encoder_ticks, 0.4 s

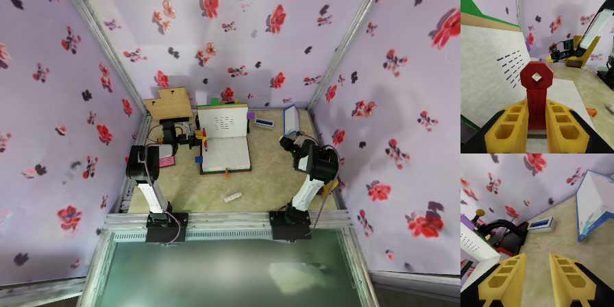R joints -17 109 35 57 -39 26, 434 -330 96, 89 38 -23, 18 -78 -60, 32. L joints -2 108 54 33 72 18, 403 128 171, 24 -96 -11, -97 -25 4, 20. Camera -167 -2 963, 50 -1 -86, -2 -100 0
1854,3292,2442,2701,1600,2347,32,2020,3282,2662,2425,2870,2256,20

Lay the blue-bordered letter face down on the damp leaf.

1817,3378,2472,2749,1708,2401,32,2020,3282,2661,2425,2870,2256,0
